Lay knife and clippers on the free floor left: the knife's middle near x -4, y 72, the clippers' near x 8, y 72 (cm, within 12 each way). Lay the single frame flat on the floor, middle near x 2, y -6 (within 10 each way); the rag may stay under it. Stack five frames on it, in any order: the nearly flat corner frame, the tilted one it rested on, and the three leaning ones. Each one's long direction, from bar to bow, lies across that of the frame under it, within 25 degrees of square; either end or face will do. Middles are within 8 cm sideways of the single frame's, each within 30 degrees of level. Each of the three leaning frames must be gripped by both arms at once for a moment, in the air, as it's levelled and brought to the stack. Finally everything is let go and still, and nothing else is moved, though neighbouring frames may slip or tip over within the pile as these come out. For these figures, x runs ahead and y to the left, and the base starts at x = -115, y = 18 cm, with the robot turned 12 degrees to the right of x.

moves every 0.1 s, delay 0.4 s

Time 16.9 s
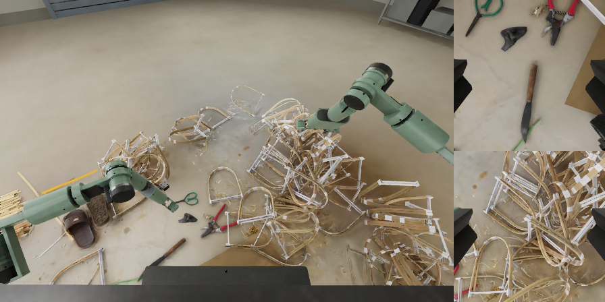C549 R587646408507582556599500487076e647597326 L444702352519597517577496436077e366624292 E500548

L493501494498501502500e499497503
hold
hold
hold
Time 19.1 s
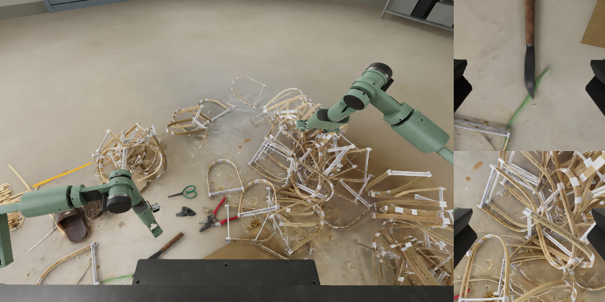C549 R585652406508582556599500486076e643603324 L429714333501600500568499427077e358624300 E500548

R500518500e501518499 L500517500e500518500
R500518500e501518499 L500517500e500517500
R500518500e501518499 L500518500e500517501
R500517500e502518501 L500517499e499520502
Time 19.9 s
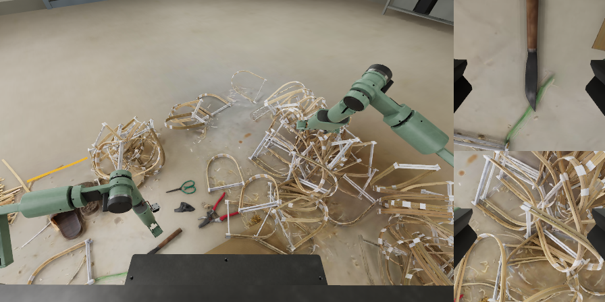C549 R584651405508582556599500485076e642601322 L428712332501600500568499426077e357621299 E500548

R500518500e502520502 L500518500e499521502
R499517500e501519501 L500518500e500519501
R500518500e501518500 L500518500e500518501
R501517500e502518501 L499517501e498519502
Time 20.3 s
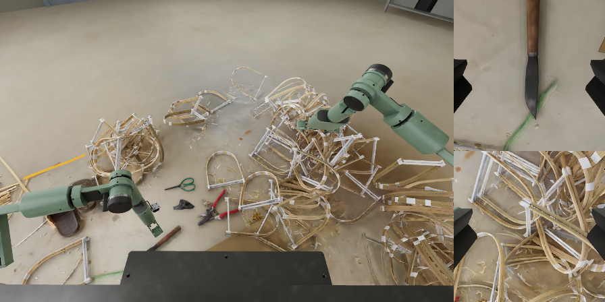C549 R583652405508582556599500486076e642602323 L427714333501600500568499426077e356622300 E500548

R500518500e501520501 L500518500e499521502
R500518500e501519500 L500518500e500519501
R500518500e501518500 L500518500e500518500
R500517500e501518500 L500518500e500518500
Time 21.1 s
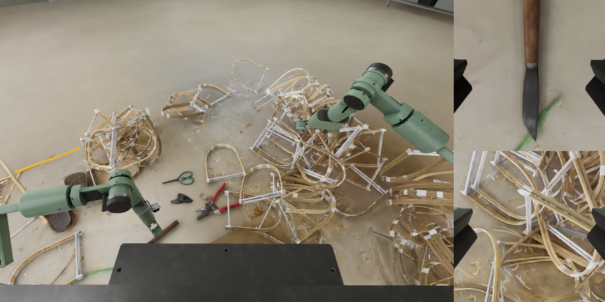C549 R584648406509582556599500485076e642599323 L427710334501600500567499426077e356619302 E500548

R499503500e501504501 L500504500e500505501
R500502500e501503500 L500503500e500504501
R500503500e501504500 L500503500e500504501
R500503500e501504501 L500503500e500505501
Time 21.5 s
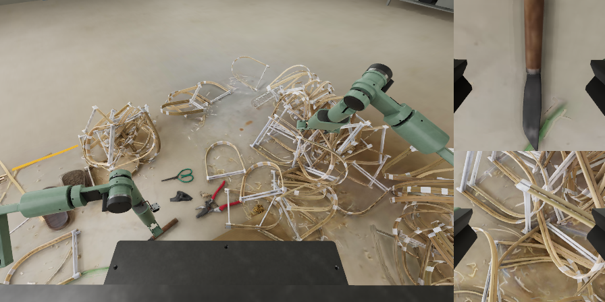C549 R586649405508582556599500485076e644599322 L429711332501600500567499426077e359620299 E500548

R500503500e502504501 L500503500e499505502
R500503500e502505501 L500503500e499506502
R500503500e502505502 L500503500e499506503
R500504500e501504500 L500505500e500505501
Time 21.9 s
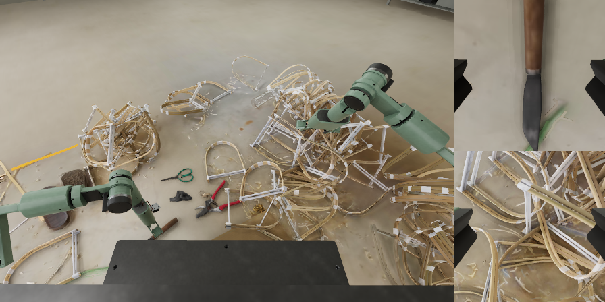C550 R588650403508582556599500485076e647600320 L431712330501600500568499427077e361621297 E500548

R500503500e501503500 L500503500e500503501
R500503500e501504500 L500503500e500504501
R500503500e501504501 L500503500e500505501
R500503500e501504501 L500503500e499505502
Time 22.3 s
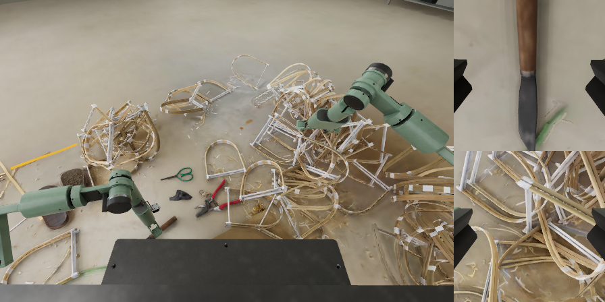C550 R588649403508582556599500486076e647600320 L432711330501600500568499426077e361621297 E500548

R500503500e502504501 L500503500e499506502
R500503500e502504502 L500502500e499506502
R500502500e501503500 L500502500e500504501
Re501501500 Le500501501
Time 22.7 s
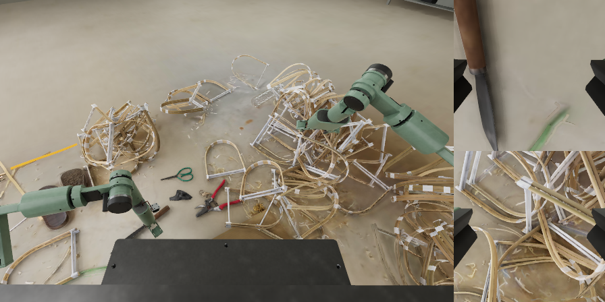C550 R588650403508582556599500485076e647601320 L431712330501600500568499427077e361621297 E500548

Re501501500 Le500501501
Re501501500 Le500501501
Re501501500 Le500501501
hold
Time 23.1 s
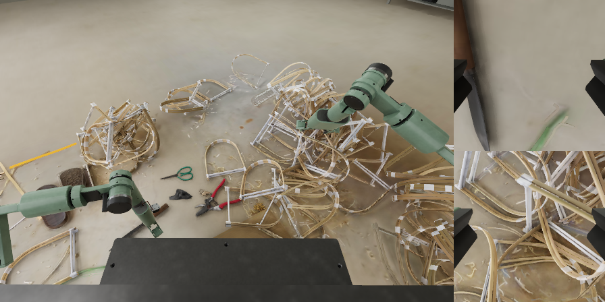C549 R584651404508582556599500486076e643602322 L428713331501600500568499427077e357622298 E500548

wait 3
L495502505500500500468
L491503509500499500468
L485504516500498500476
L480506521
L477510523500498500506
L478513523500497500500
L487515514
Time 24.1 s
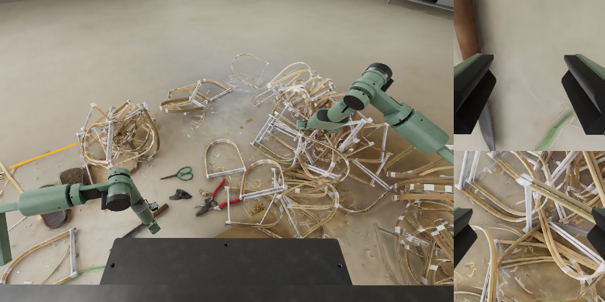C549 R584651404508582556599500486076e642602322 L425714334501600500568499427044e356621299 E500548

L496516505
L499514501
L500510500
L500505499
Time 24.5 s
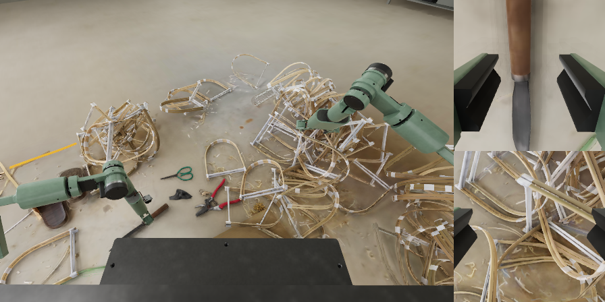C549 R584651404508582556599500486076e642602322 L415719344501600500571499430043e353619300 E500548

hold
hold
hold
L501505500500501500460
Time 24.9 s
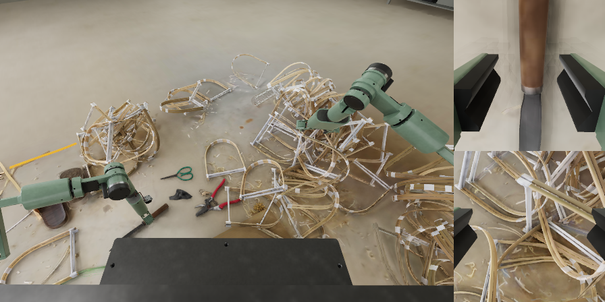C549 R584651404508582556599500486076e642602322 L415723344501600500571499430043e354620299 E500548

L502509499500502500460
L502506499500501500469
L500503498500500501483
L500500499500500500483
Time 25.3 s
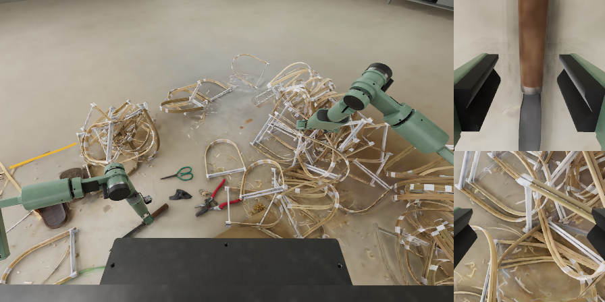C549 R584651404508582556599500486076e642602322 L415723344501600500571499429031e354620299 E500548

L500501500500500500483
L500493500
L500484500
L498469499500499500490
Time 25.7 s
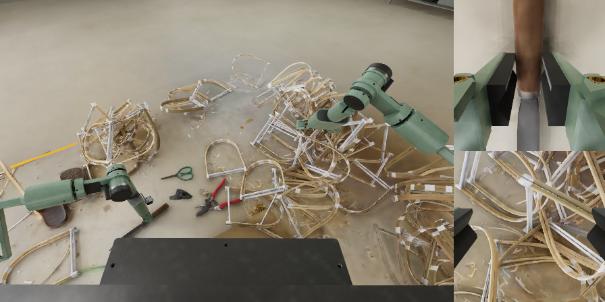C549 R584651404508582556599500486076e643602322 L416724345501600500570500429018e355620299 E500548

L496457499500498500490
L483453493500496500490
L471453486500495500490
L457468480501494500490
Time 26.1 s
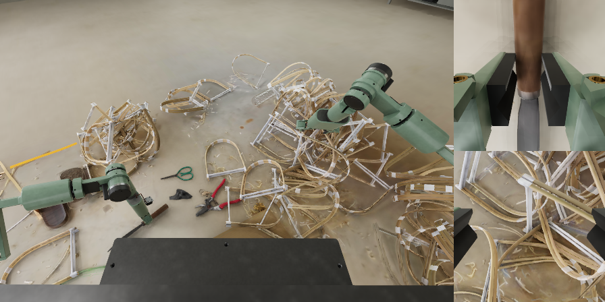C549 R584651404508582556599500486076e643602322 L416720343501600499570499429018e353619299 E500548

L448484474500493500490
L443494471500493501490
L443500471500493500490
L443502470499493500490
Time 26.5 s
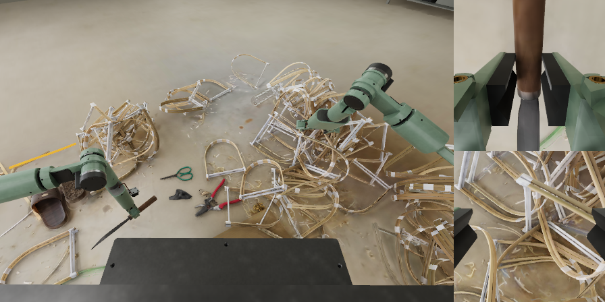C549 R584651404508582556599500486076e643602322 L406698339502600501575499434018e339611295 E500548

L442501470499493501490
L443500470500493501490
L443501469500493500490
L443501469499493500490
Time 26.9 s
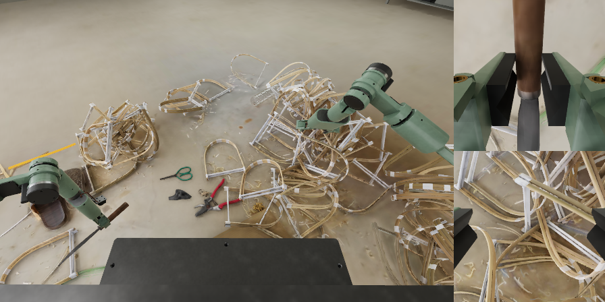C549 R584651404508582556599500486076e642602322 L381697326501600500582499443018e321599278 E500548

L443500469499493501490
L443500469500494501490
L443501469499494500490
L443501468499493500490
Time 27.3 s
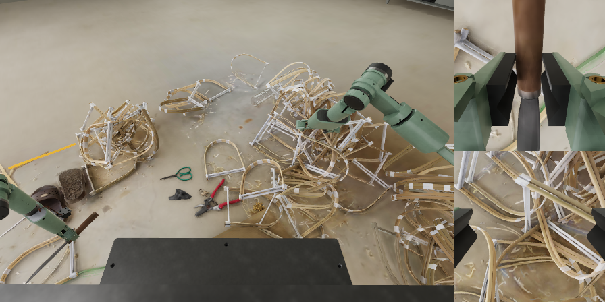C549 R584651404508582556599500486076e642602322 L357697314502600501588499452018e307582262 E500549

L443500469500492501490e494459483
L443500468499493501490e497464488
L444500468499493500490
L445500469499493500490
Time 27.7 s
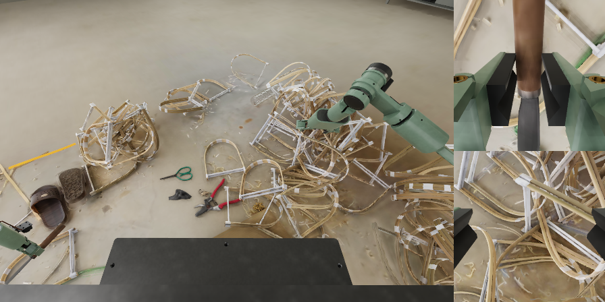C549 R584651404508582556599500486076e642602322 L333697302502600501592499461018e301562252 E500549

L445500469499493500490
L445503470500492500490
L445507471500491501490
L454524476500491500490
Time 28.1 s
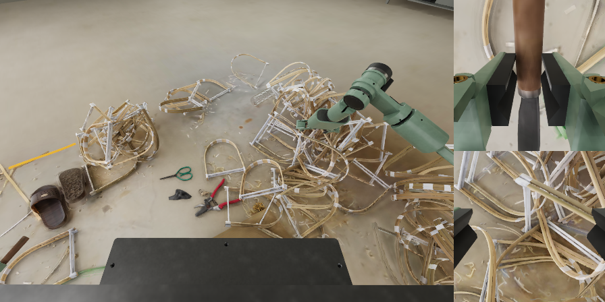C549 R584651404508582556599500486076e642602322 L311697291501600501595499469018e300549248 E500549

L464540479500492499490
L482546490500494499490
L496548498500496500490
L500536502
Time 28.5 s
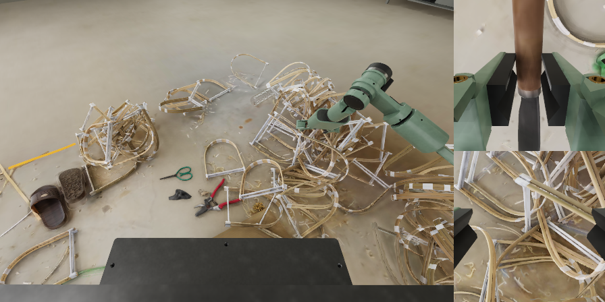C549 R584651404508582556599500486076e642602323 L286700279500600501598501478018e300548244 E500549

L502523502
L502515501
L501511501
L500505501
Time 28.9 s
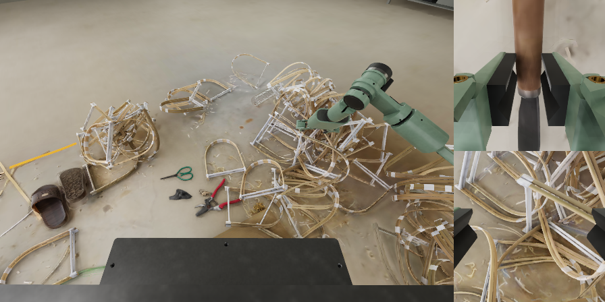C549 R584651404508582556599500486076e642602322 L279718274500600500599500486018e303569237 E500549

hold
hold
hold
L500500500500500500523
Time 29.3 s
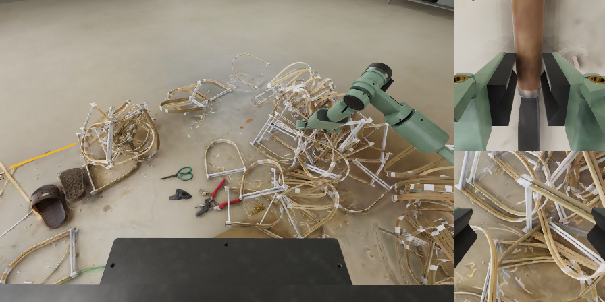C549 R584651404508582556599500486076e642602322 L279724274500600500599500486018e304576237 E500549

L500500500500500500523
L500495500500500500521
L500489500500500500506
L500479499
L500471500501501500500
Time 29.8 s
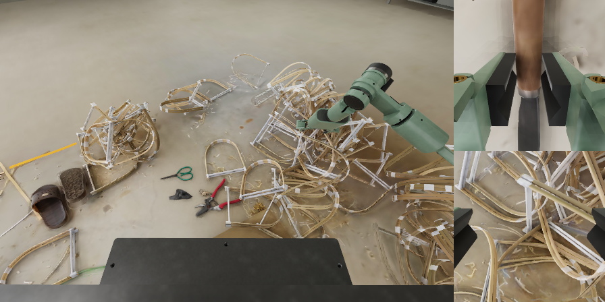C549 R584651404508582556599500486076e642602322 L279724275500600500599500486034e304575238 E500549

L508461504502502499500
L518455507502502499500
L532468514502503500500
L545483521502504499500
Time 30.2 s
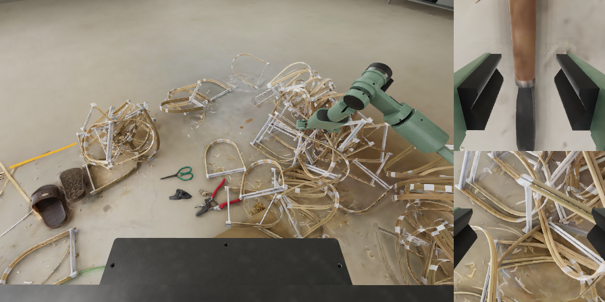C549 R584651404508582556599500486076e642602322 L280718275500600501599500485039e303568238 E500549

L551493525502504499500
L553498526503504499500
L552499529503506499500
L553500528502504499500
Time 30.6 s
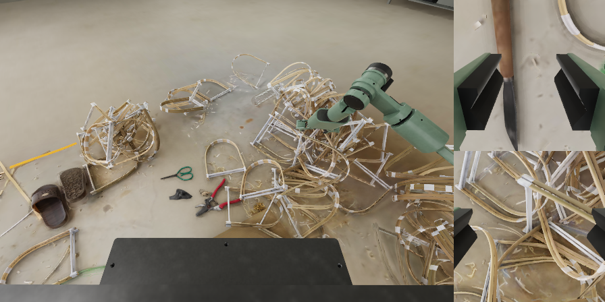C549 R584651404508582556599500486076e643602322 L291703281502600505599499484039e300551241 E500549

L553500528503503500500
L554499528503503499500
L554499529503504499500
L553500530503503499500
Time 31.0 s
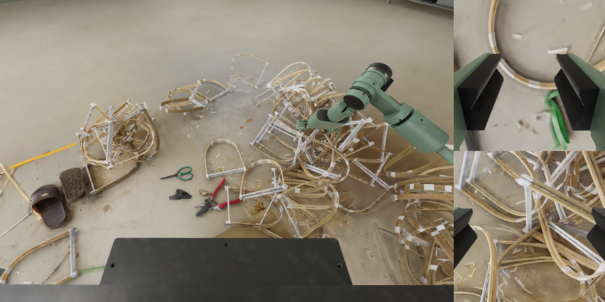C549 R584651404508582556599500486076e642602322 L316701293504600508598498479039e300553245 E500549

L554500529503503499500
L555499530504503499500
L555499530504502498500
L555499529503502498500
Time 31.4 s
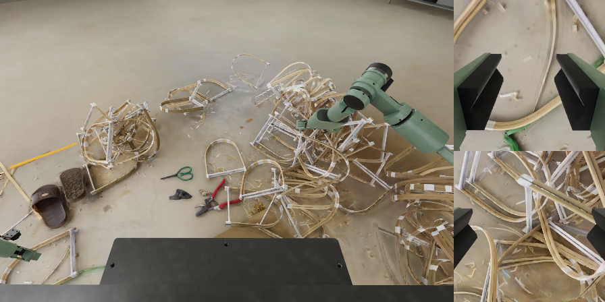C549 R584651404508582556599500486076e642602322 L339701305505599512597498474039e302569244 E500549

L555499529503503499500
L555499530503503499500
L555499530503503499500
L555498530503503499500
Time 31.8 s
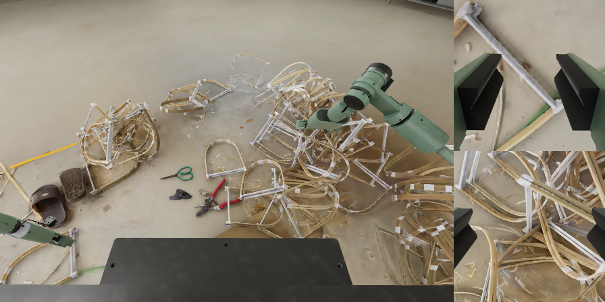C549 R584651404508582556599500486076e642602322 L362701317508598516596497471039e309588250 E500548

L555498529503503498500
L555499529503503498500
L555499529503502499500e541533531
L555498529503502499500e543530532
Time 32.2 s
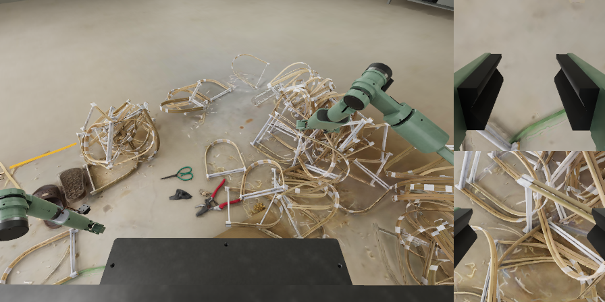C549 R584651404508582556599500486076e642602322 L383701327509598519594498467039e318604261 E500548

L556498528503503499500
L556498528503503499500
L555498528503502498500
L555498528503502498500
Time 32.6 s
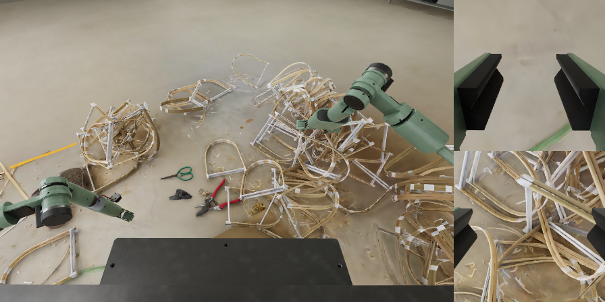C549 R584651404508582556599500486076e642602322 L409700341512597523593497463039e336619276 E500548

L555498528503503499500
L555498528502503499500
L555498528502503499500
L555498528503502499500
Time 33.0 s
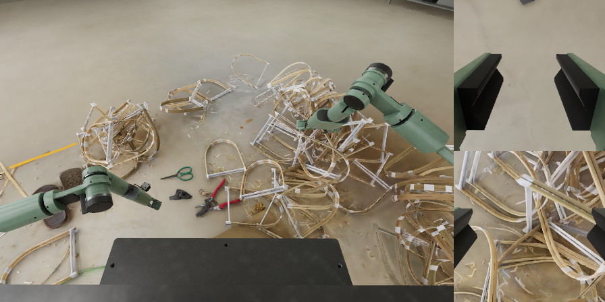C549 R584651404508582556599500486076e642602322 L430700351514596526592497460039e353626288 E500548

L556498527503502499500
L555498527503503498500
L554503527504504498500
L553510527504504499500
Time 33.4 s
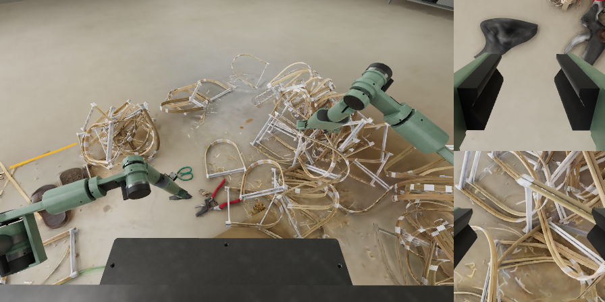C549 R584651404508582556599500486076e642602322 L453700363516595528590498457039e373627300 E500548

L542520520504503499500
L530527514504503498500
L515525506502503499500
L506519501501502499500
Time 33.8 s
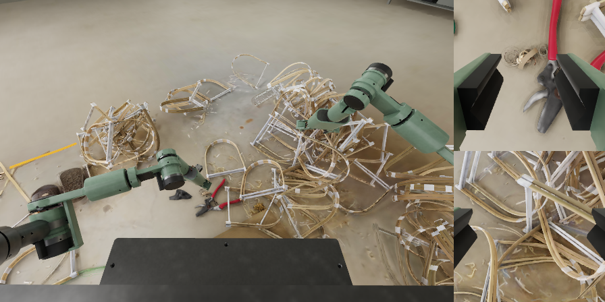C549 R584651404508582556599500486076e643602322 L479702376520593532588498452039e393626308 E500548

L502510500
L500503499
hold
hold
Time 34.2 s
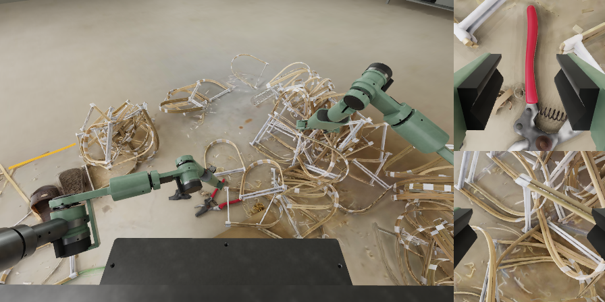C549 R584651404508582556599500486076e643602322 L487711380523591536586499449039e403625309 E500548

L500502500500500500491
L500503500500500500491
L500504500500500500494
L500504500
L500504500
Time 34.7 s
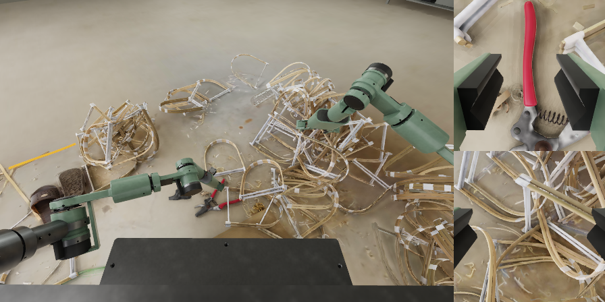C549 R584651404508582556599500486076e643602322 L487713380523590536586498448037e403626308 E500548

L499504500
L499504500
L500505499
L500503500e499497504
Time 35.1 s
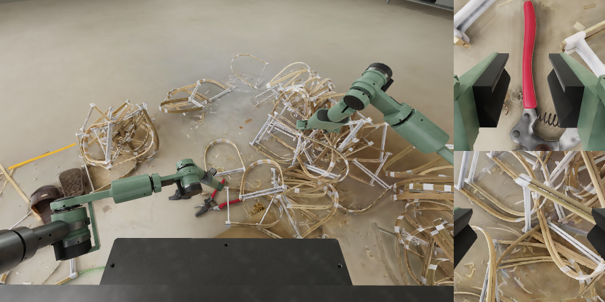C549 R584651404508582556599500486076e643602322 L487714380523590536586499448029e403626308 E500548

L500503500500499500500e499496505
L499504500
L499504500
L500504500
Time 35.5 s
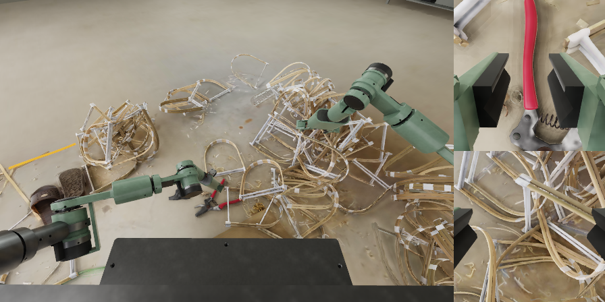C549 R584651404508582556599500486076e643602322 L487716380523591536585499448029e404626307 E500548

L500503500
L500503500
L500504500
L500505500
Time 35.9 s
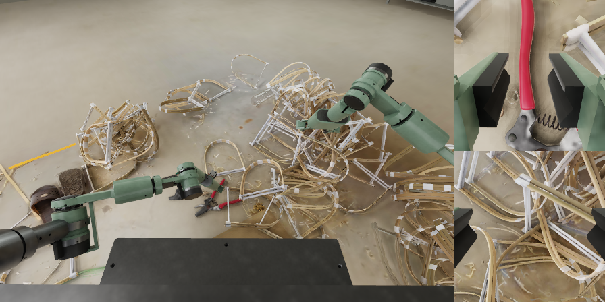C549 R584651404508582556599500486076e643602322 L487718380523590536586499449029e404625308 E500548

L500505500
L500503499
L500503499e499497505
L500504500e499496505
